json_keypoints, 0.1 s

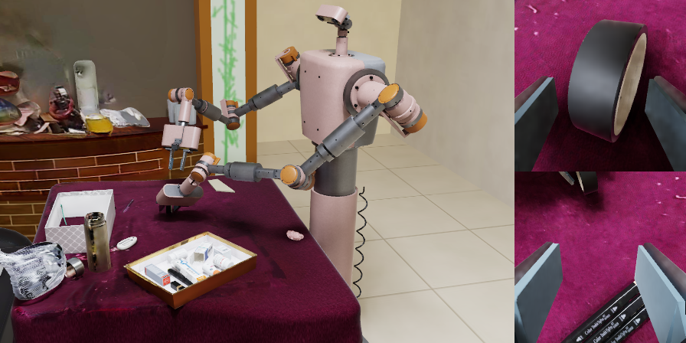R 544 -271 137, 29 39 -88, 82 -58 1, 40. L 608 -140 29, 23 -72 -66, -97 -11 -22, 50. Camera 945 1739 857, -32 -88 -34, -94 34 0
{"right": {"points": [509.7, -317.5, 242.3, 519.4, -253.5, 136.9, 568.6, -288.2, 137.5]}, "left": {"points": [579.8, -54.4, 108.0, 574.1, -144.1, 21.3, 641.5, -136.4, 36.8]}}

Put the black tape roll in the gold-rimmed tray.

{"right": {"points": [509.8, -317.3, 242.5, 519.5, -253.3, 137.0, 568.7, -288.1, 137.7]}, "left": {"points": [579.8, -54.4, 108.0, 578.2, -143.7, 22.2, 637.5, -136.9, 35.8]}}
